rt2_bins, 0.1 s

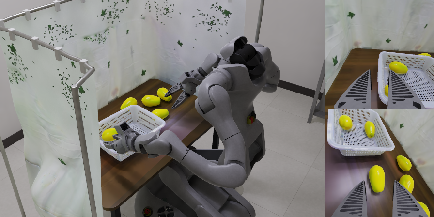R 401 -126 118, 54 41 -74, 83 -42 37, 75. L 401 358 166, 86 -19 -48, -15 -98 12, 49. Camera -551 1284 1235, 48 -67 -56, -81 -58 0

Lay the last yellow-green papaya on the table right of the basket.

0 128 128 128 128 128 128 92 128 128 128 128 128 128 148
